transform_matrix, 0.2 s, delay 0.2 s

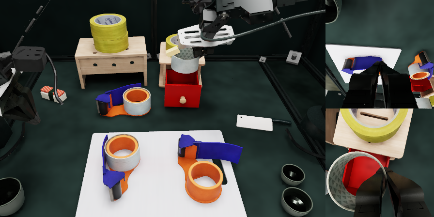R 189 -116 144, 54 11 -83, 19 -98 0, 2. L -79 266 142, 6 -44 -89, 99 11 1, 0. Camera -502 23 510, 77 -5 -63, -5 -100 2
right matrix: 0.817 0.191 0.544 0.189 0.157 -0.982 0.109 -0.116 0.554 -0.003 -0.832 0.144; gripper: 0.002
left matrix: -0.095 0.994 0.058 -0.079 0.890 0.111 -0.443 0.266 -0.447 0.010 -0.895 0.142; gripper: 0.000

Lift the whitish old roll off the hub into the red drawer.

right matrix: 0.818 0.192 0.543 0.186 0.160 -0.981 0.106 -0.113 0.553 0.001 -0.833 0.108; gripper: 0.000
left matrix: -0.095 0.994 0.058 -0.079 0.890 0.111 -0.442 0.266 -0.446 0.010 -0.895 0.141
